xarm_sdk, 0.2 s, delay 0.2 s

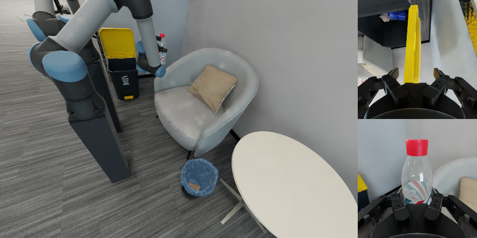R 525 288 781, 66 67 -34, 72 -70 1, 62. L 42 986 661, 90 -9 -43, 15 98 10, 85. Camera 161 -823 1242, 33 59 -74, 92 -38 11
right.set_servo_cartesian([524.5, 288.4, 781.3, 179.2, -69.8, 46.4])
right.set_gripper_position(624)
left.set_servo_cartesian([41.7, 985.9, 661.5, 166.7, 63.7, 159.3])
left.set_gripper_position(850)

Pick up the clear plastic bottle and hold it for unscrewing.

right.set_servo_cartesian([524.7, 287.9, 780.2, 179.2, -69.7, 46.4])
right.set_gripper_position(229)
left.set_servo_cartesian([45.5, 972.9, 698.3, 161.0, 60.1, 150.8])
